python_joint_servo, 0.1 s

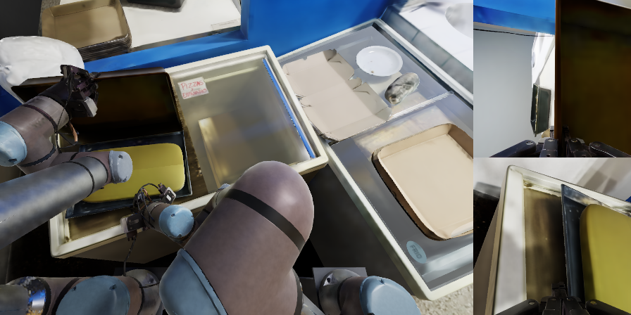R joints 144 -44 114 -208 -79 128, 263 369 1, 28 70 -66, 84 16 52, 1. L joints 91 -87 136 -211 -99 -89, 560 416 321, 95 -12 -29, -29 0 -96, 7. Camera 65 9 753, 48 0 -88, 0 -100 0
right.servo_j([2.510, -0.776, 1.990, -3.623, -1.378, 2.226])
right.gripper.move(0.001)
left.servo_j([1.595, -1.523, 2.365, -3.685, -1.722, -1.549])
left.gripper.move(0.007)

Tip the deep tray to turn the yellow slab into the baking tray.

right.gripper.move(0.000)
left.servo_j([1.594, -1.519, 2.375, -3.702, -1.721, -1.553])
left.gripper.move(0.000)
